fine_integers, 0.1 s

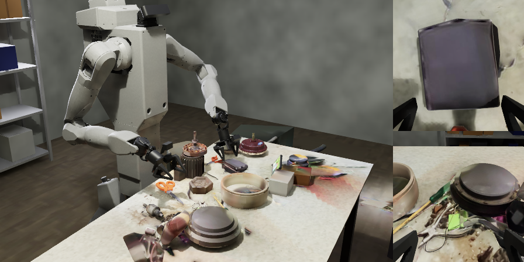R 442 -247 166, 93 1 -37, 2 -100 2, 89. L 411 254 57, 41 -14 -90, -34 -94 0, 89. Camera 1360 -1450 908, -53 78 -34, 83 56 0
44225,-24650,16592,25981,349,17597,8903,41090,25380,5675,29508,-5124,6678,8898

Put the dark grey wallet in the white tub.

44210,-24650,16577,25984,349,17592,8817,41289,25093,4888,29485,-5253,6538,8996
